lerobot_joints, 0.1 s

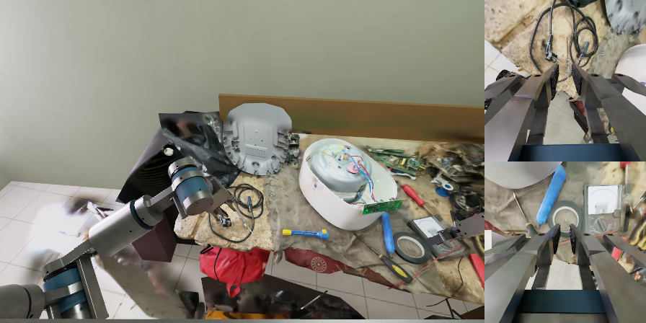R joints 117 -32 -89 -82 58 99 -16, 412 -616 126, 24 4 -97, 16 -99 0, 17. L joints -118 -98 148 -94 -9 93 -96, 512 42 141, 35 -23 -91, 48 -79 38, 23. Torso joints 232. Base. Camera 51 0 808, 73 0 -68, 0 -100 0
{"right_j1.pos": 116.6, "right_j2.pos": -32.4, "right_j3.pos": -89.4, "right_j4.pos": -82.0, "right_j5.pos": 58.5, "right_j6.pos": 98.8, "right_j7.pos": -15.7, "right_grip.pos": 18, "left_j1.pos": -118.2, "left_j2.pos": -97.9, "left_j3.pos": 148.4, "left_j4.pos": -93.7, "left_j5.pos": -8.8, "left_j6.pos": 92.9, "left_j7.pos": -96.3, "left_grip.pos": 25, "t1.pos": 232.0, "forward.pos": 0.0, "left.pos": 0.0, "turn_left.pos": 0.0}

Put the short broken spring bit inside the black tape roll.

{"right_j1.pos": 115.2, "right_j2.pos": -31.0, "right_j3.pos": -88.0, "right_j4.pos": -83.9, "right_j5.pos": 59.9, "right_j6.pos": 99.9, "right_j7.pos": -14.9, "right_grip.pos": 19, "left_j1.pos": -118.2, "left_j2.pos": -97.9, "left_j3.pos": 148.4, "left_j4.pos": -93.7, "left_j5.pos": -8.8, "left_j6.pos": 92.9, "left_j7.pos": -96.3, "left_grip.pos": 27, "t1.pos": 232.0, "forward.pos": 0.0, "left.pos": 0.0, "turn_left.pos": 0.0}
